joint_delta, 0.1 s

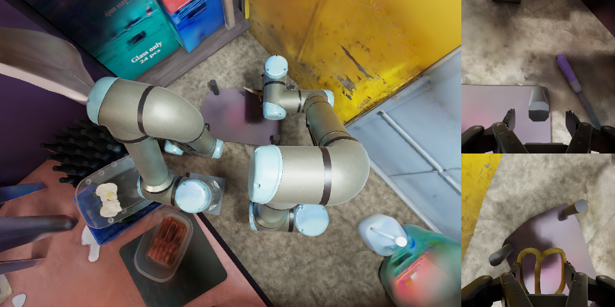R joints 98 -72 122 -141 -90 -62, 461 -7 320, 0 0 -100, -94 33 0, 60. L joints 86 -62 153 -182 -91 -7, 297 315 198, 0 -1 -100, -6 100 -1, 72. Camera 86 10 1391, 10 10 -99, 17 -98 -9

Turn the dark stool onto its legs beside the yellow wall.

R484478515507500504490 L500500500500500500501
